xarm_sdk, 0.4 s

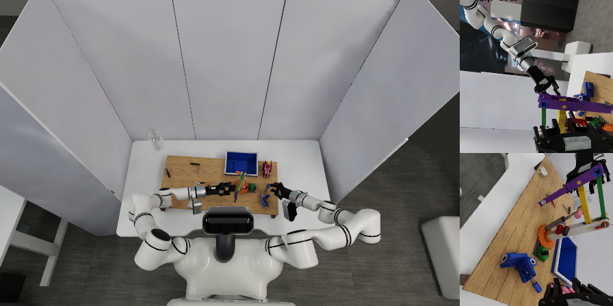R 352 -237 215, 55 54 -63, 62 24 75, 26. L 333 -27 257, 15 -98 -10, -17 7 -98, 22. Camera -162 13 1510, 48 -2 -87, -1 -100 2
right.set_servo_cartesian([351.8, -236.9, 215.2, 130.2, -11.7, 124.7])
right.set_gripper_position(357)
left.set_servo_cartesian([333.4, -27.5, 257.5, -95.8, -9.0, -170.4])
left.set_gripper_position(302)

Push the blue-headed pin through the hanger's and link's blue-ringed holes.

right.set_servo_cartesian([366.9, -264.4, 198.6, 141.8, 1.1, 128.0])
right.set_gripper_position(369)
left.set_servo_cartesian([333.5, -27.3, 257.2, -95.8, -8.9, -170.5])
left.set_gripper_position(296)
